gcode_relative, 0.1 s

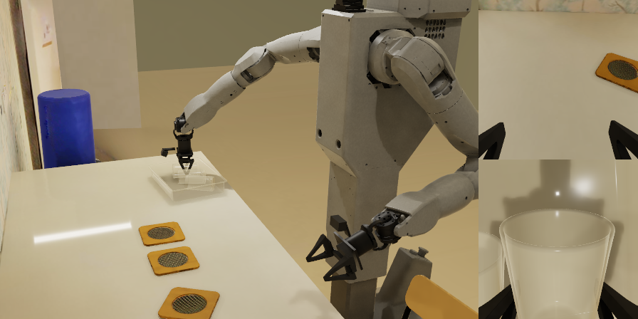R 407 -772 38, -2 0 -100, -17 -99 0, 63. L 366 385 187, 93 -1 -38, -1 -100 0, 89. Base. Head -12 57. Camera 969 1436 912, -33 -88 -34, -94 35 0

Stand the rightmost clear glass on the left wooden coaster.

T1 G91 G1 X-1.1 Y-1.1 Z2.4 A0.0 B0.0 C0.0 S49.8
